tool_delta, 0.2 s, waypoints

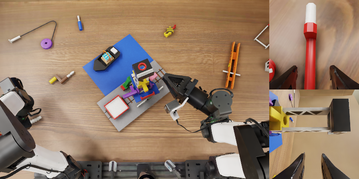R 99 704 268, -81 -1 59, 2 -100 0, 24. L -477 857 127, -56 76 -32, -51 -1 86, 43. Camera 890, -1 95 31, 100 1 0

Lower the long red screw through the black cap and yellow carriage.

R500500500500500500499 L500495505502499502499
